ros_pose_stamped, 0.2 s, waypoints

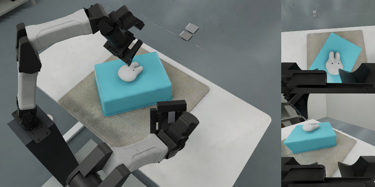R 351 -172 97, 58 69 -44, 76 -65 -1, 74. L 399 103 189, 47 2 -88, 1 -100 -2, 74. Camera -45 -425 932, 41 40 -82, 69 -72 0
right_pose: {position: {x: 0.3510, y: -0.1715, z: 0.0972}, orientation: {x: -0.772, y: -0.350, z: -0.480, w: 0.227}}
right_gripper: {position: 0.0740}
left_pose: {position: {x: 0.3994, y: 0.1031, z: 0.1888}, orientation: {x: -0.970, y: -0.001, z: -0.242, w: 0.009}}
left_gripper: {position: 0.0740}

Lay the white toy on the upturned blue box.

right_pose: {position: {x: 0.3510, y: -0.1716, z: 0.0972}, orientation: {x: -0.773, y: -0.350, z: -0.479, w: 0.226}}
left_pose: {position: {x: 0.3915, y: 0.1114, z: 0.1978}, orientation: {x: -0.968, y: 0.000, z: -0.249, w: 0.005}}
